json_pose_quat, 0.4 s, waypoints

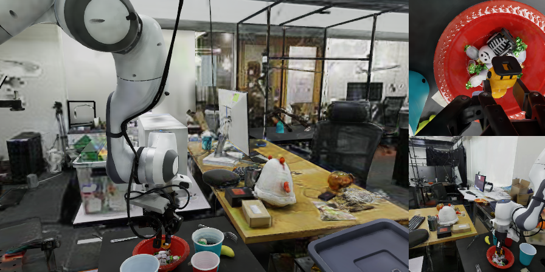R 517 148 82, -2 1 -100, -42 91 1, 33. Camera 173 -566 573, 56 80 -20, 82 -58 0
{"arm": {"position": [0.517, 0.148, 0.082], "rotation": [0.007, 0.215, -0.976, -0.004], "gripper": 0.033}}

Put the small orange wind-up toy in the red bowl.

{"arm": {"position": [0.528, 0.151, 0.054], "rotation": [0.000, 0.223, -0.975, -0.001], "gripper": 0.000}}
